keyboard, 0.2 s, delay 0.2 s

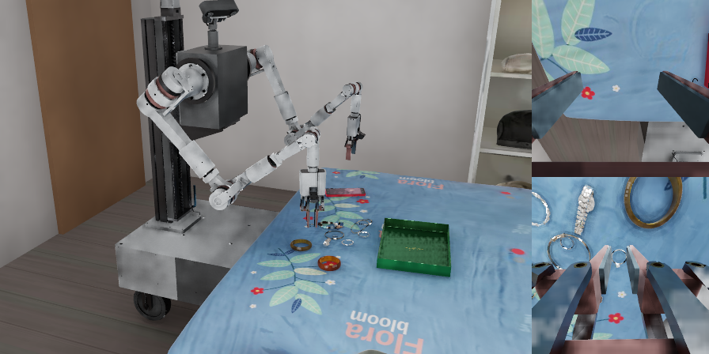R 159 807 1751, 1 100 -1, -100 1 -4, 18. L 378 768 2365, -3 100 4, -37 2 -93, 78. Base. Head -26 50. Camera 888, 0 34 94, 100 0 0

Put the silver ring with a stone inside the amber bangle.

R> d11 s54 x7
